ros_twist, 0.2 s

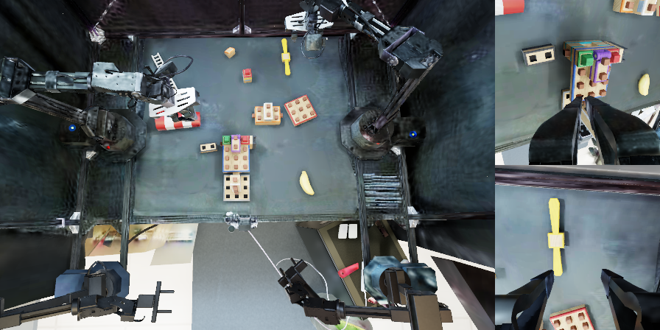R 314 -217 140, 2 -1 -100, 7 -100 1, 53. L -13 148 237, 0 -42 -91, 12 -90 41, 0. Camera -310 -5 1035, 19 -1 -98, -1 -100 1

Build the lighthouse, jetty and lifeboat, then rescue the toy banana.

right_twist: {linear: {x: 0.028, y: -0.018, z: -0.058}, angular: {x: 0.06, y: -0.02, z: -0.03}}
right_gripper: {position: 0.054}
left_twist: {linear: {x: -0.002, y: 0.003, z: -0.002}, angular: {x: 0.00, y: 0.01, z: 0.00}}
left_gripper: {position: 0.000}
